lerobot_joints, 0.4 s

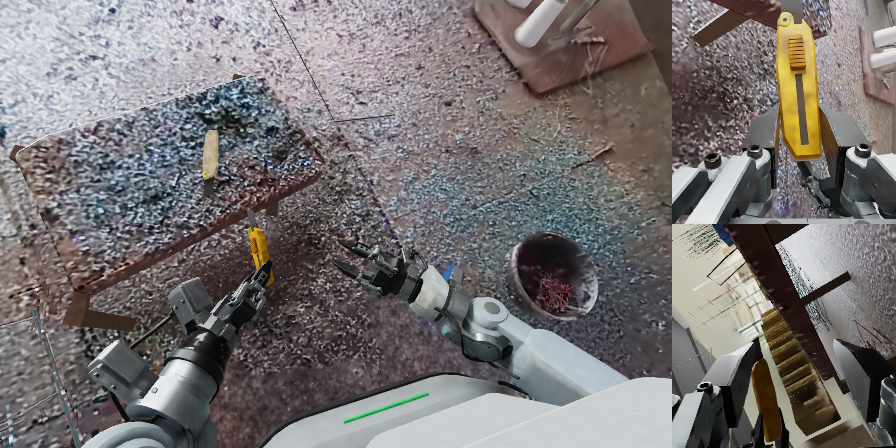R joints -89 66 5 95 115 -27 -17, 320 14 239, 66 75 -8, -38 24 -89, 53. L joints 120 -24 -32 -131 -103 -2 -4, 306 158 319, 65 -54 -53, 11 -62 77, 23. Camera 191 161 864, 28 -23 -93, -26 -95 16
{"right_j1.pos": -88.7, "right_j2.pos": 65.6, "right_j3.pos": 5.2, "right_j4.pos": 94.8, "right_j5.pos": 115.0, "right_j6.pos": -26.9, "right_j7.pos": -17.2, "right_grip.pos": 53, "left_j1.pos": 120.0, "left_j2.pos": -23.6, "left_j3.pos": -31.8, "left_j4.pos": -130.8, "left_j5.pos": -103.1, "left_j6.pos": -2.1, "left_j7.pos": -3.7, "left_grip.pos": 23}

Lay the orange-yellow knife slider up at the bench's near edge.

{"right_j1.pos": -91.6, "right_j2.pos": 59.2, "right_j3.pos": 3.8, "right_j4.pos": 98.9, "right_j5.pos": 118.3, "right_j6.pos": -24.6, "right_j7.pos": -19.9, "right_grip.pos": 53, "left_j1.pos": 132.0, "left_j2.pos": -20.7, "left_j3.pos": -50.0, "left_j4.pos": -134.5, "left_j5.pos": -92.8, "left_j6.pos": -4.8, "left_j7.pos": -24.1, "left_grip.pos": 0}
